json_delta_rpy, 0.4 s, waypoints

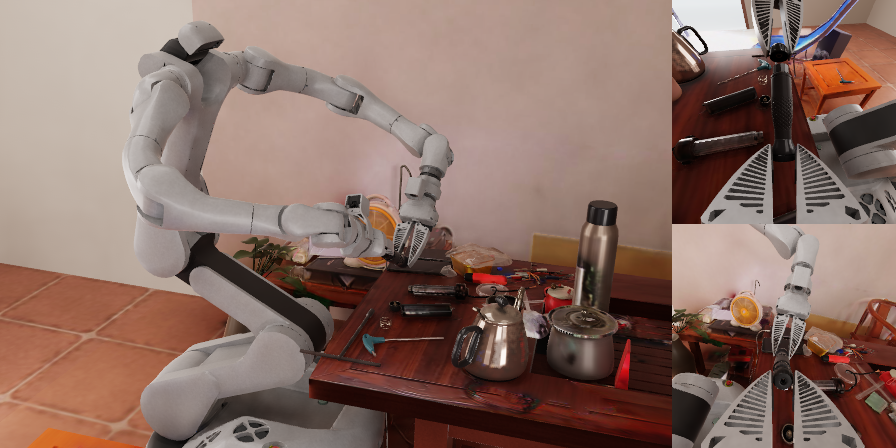R 495 -42 142, 9 87 -49, 98 1 19, 29. L 507 102 63, -8 -70 -70, -99 13 -1, 32. Camera 967 -1666 827, -32 88 -34, 94 34 0

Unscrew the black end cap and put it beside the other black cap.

{"right": {"position": {"x": -0.4, "y": -1.1, "z": -0.1}, "rotation": {"roll": -0.1, "pitch": -0.2, "yaw": 0.1}, "grip": 0.00}, "left": {"position": {"x": 0.3, "y": 1.1, "z": 0.1}, "rotation": {"roll": 1.0, "pitch": 1.6, "yaw": 5.1}, "grip": 0.00}}
